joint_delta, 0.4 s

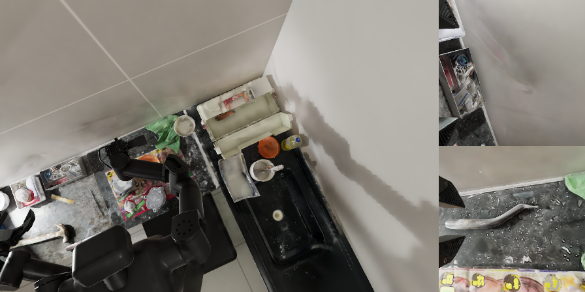R joints -47 -7 67 -75 -154 -55 -54, 505 26 82, 23 22 -95, -97 5 -23, 36. L joints 4 7 48 -130 -31 48 -90, 375 452 292, 77 -27 -58, -34 -94 -1, 103. Camera 134 -370 1490, 13 -5 -99, -39 -92 0

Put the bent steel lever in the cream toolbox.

R503548491633481579549499
